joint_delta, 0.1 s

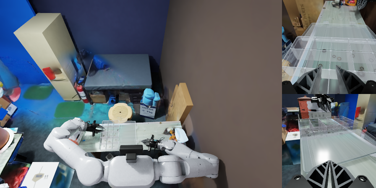R joints -79 -20 26 -108 39 -21 20, 281 -71 73, 33 89 -31, 94 -34 0, 0. L joints 171 34 -112 -68 -82 -42 -58, 390 276 90, 11 -82 -56, -99 -13 -1, 22. Camera -129 -26 1220, 64 -4 -77, -3 -100 2

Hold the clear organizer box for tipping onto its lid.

R486466485530474486486500 L520537506535493483478499
